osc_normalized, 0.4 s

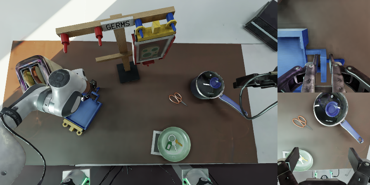R 555 -386 369, 1 -5 -100, -1 -100 5, 89. L 580 280 25, 0 3 -100, 86 -50 -1, 27. Camera 470 4 763, 15 -2 -99, 0 -100 2

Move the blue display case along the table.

[0.000, 0.000, 0.000, 0.000, 0.000, 0.000, -1.00, 0.003, 0.002, -0.009, 0.000, 0.002, 0.009, 1.00]
